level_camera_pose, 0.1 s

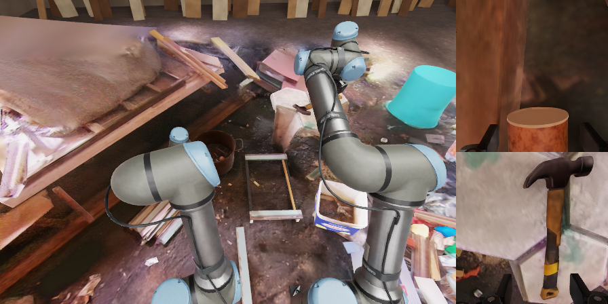R 464 572 866, 21 94 28, -44 -17 88, 60. L -308 911 686, -29 94 18, 79 34 -51, 80. Camera 946, -1 76 65, 100 2 0
R616643466521594528456483588060 L423728422471594518579534449080

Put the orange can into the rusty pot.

L423728421471594518579534449076
